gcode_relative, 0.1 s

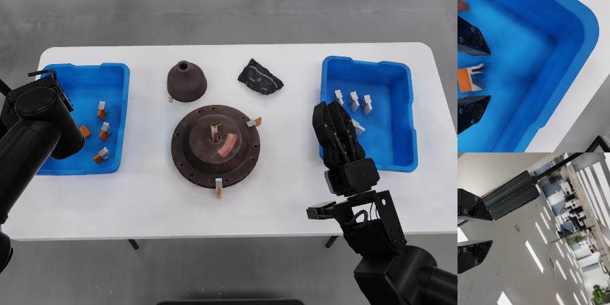R 465 -186 292, 94 27 20, -33 85 40, 25. L 537 415 32, 10 14 -98, 84 51 16, 52. Camera 147 5 864, 38 -1 -93, -1 -100 0

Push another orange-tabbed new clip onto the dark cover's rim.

T1 G91 G1 X0.0 Y0.0 Z0.0 A0.0 B0.0 C0.0 S25.2
T2 G91 G1 X0.0 Y0.3 Z-3.4 A0.0 B0.0 C0.0 S52.6
